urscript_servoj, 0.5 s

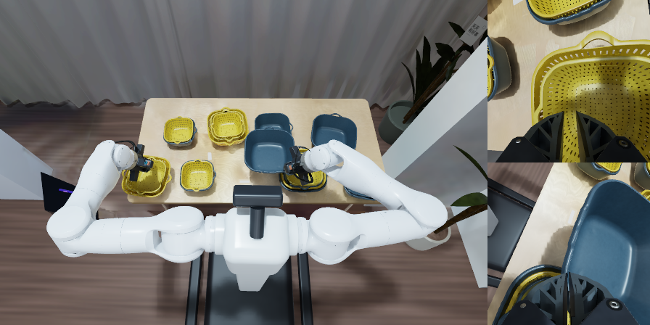R joints -25 -11 18 -132 13 23 58, 326 -137 188, 20 43 -88, 88 30 35, 1. L joints 45 5 -25 -97 -6 -12 -52, 366 448 121, 29 -19 -94, -93 16 -32, 12. Camera -193 31 1240, 46 0 -89, 1 -100 0
servoj([-0.4346, -0.1883, 0.3114, -2.3070, 0.2257, 0.3980, 1.0042]) # right
rq_move(251) # right
servoj([0.7884, 0.0912, -0.4361, -1.6887, -0.0969, -0.2059, -0.9065]) # left
rq_move(217) # left

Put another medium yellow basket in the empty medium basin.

servoj([-0.5666, -0.3895, 0.3710, -2.4170, 0.1078, 0.6449, 0.9969]) # right
rq_move(255) # right
servoj([0.8245, 0.2366, -0.3674, -1.7155, -0.0124, -0.3896, -0.7929]) # left
rq_move(219) # left
